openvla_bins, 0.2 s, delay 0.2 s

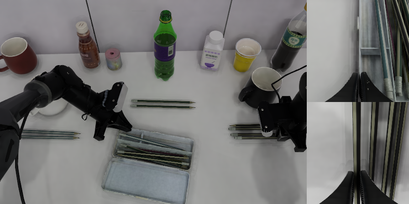R 334 89 750, 1 55 83, 0 -83 55, 6. L -72 67 774, 66 53 54, -20 81 -55, 2. Camera 713, -1 -55 -84

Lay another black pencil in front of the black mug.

128 128 128 128 128 128 6 128 128 128 128 128 128 0
